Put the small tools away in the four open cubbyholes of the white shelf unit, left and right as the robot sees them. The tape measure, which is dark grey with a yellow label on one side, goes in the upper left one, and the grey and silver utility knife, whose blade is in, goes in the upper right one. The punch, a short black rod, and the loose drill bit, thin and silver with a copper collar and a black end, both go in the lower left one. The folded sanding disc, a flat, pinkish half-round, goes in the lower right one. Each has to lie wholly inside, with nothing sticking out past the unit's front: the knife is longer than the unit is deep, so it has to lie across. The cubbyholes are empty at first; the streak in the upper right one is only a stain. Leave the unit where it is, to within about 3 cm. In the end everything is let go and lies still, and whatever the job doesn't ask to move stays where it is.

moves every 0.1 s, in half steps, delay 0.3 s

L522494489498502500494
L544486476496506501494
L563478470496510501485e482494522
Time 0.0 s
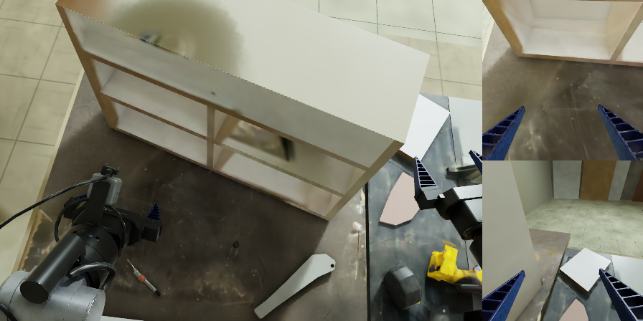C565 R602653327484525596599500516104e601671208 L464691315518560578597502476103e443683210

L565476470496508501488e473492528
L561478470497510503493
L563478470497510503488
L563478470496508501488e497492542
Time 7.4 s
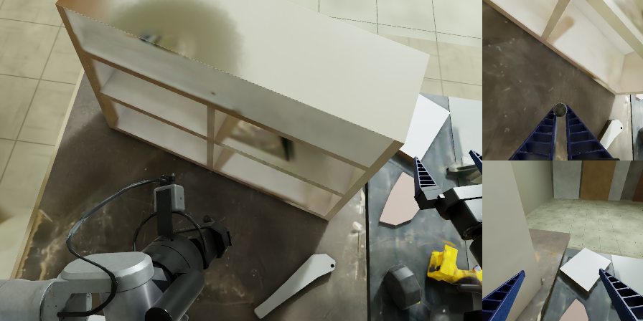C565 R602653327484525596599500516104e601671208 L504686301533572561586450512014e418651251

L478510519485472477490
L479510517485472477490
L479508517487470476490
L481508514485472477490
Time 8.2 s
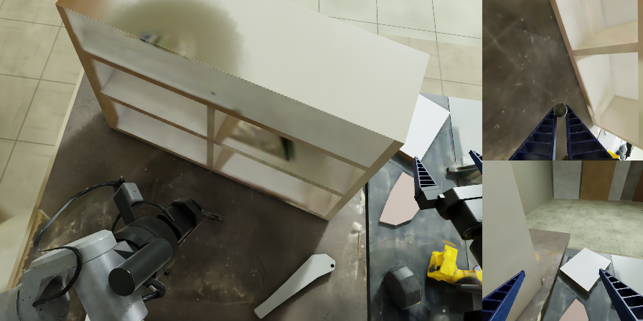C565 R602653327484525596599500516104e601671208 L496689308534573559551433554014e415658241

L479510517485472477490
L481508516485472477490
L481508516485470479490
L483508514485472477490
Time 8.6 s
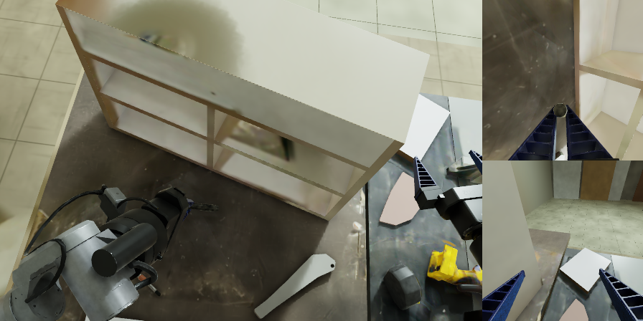C565 R602653327484525596599500516104e601671208 L492691311534574558527433569014e416662237

L479510515485472477490
L479510517485470479490
L481508516485470479490e521522485
L481508516485472477490e521522485
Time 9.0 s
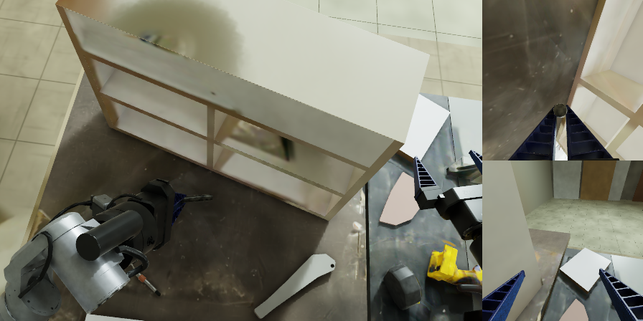C565 R602653327484525596599500516104e601671208 L487692315534575557501439579014e418666234

L479510517485470477490
L479510517485470479490
L479510515485472479490
L479510515485472479490
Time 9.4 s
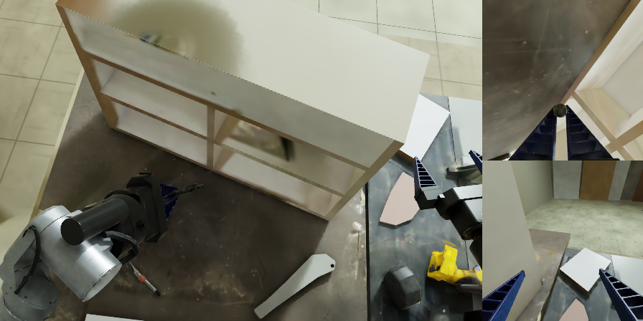C565 R602653327484525596599500516104e601671208 L483694318534575556474450583014e421669232

L481510514485470477490
L481508516485470477490
L481510516485472479490
L481508516485472479490
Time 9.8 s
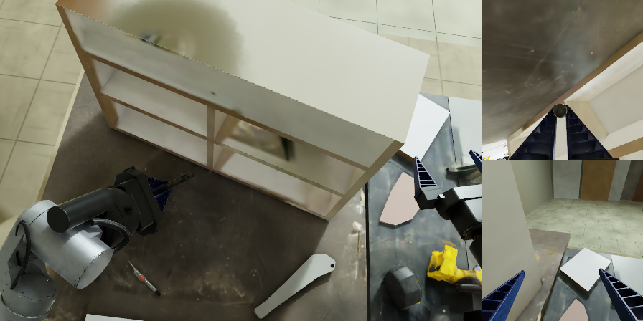C565 R602653327484525596599500516104e601671208 L479696322534575556450464579014e424672230

L483506516485470479490
L483506516485470479490e529512504
L488508529485472479490e536508513
L492508541485472477490
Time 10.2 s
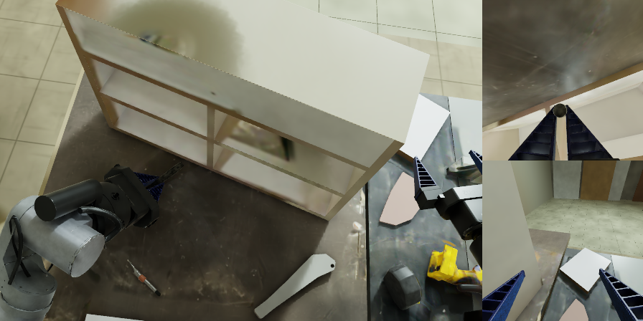C565 R602653327484525596599500516104e601671208 L475697325534576555430482569014e428673231

L511506553491482486490
L526506562497492495490
L537504566499496496490
L525504542
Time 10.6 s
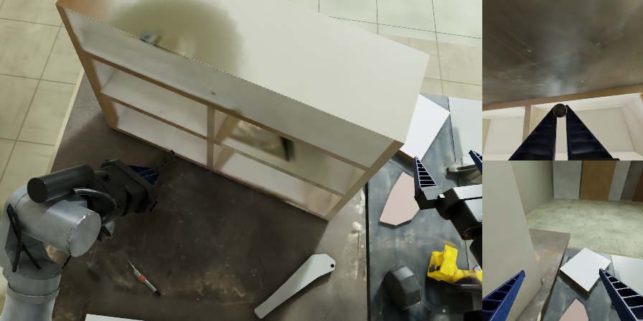C565 R602653327484525596599500516104e601671208 L473699333534577554417498556014e434674235

L527504541
L531504551
L535502550
L527504539
